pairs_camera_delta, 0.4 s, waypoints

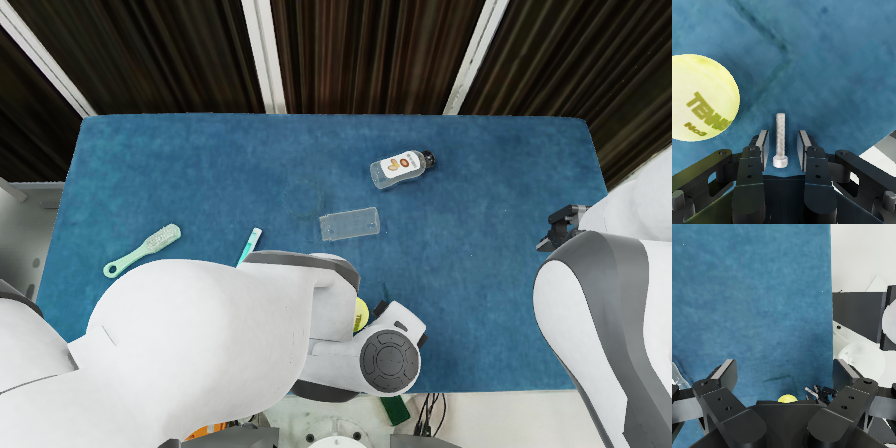R 279 75 590, -2 37 93, -6 93 -37, 85. L 54 245 824, -2 27 96, 77 62 -16, 28. Camera 880, 1 -36 -93

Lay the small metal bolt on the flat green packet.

L: position x=-1 y=-1 z=+0 rotation rx=+0.1 ry=+0.1 rz=+0.1 grip=-28
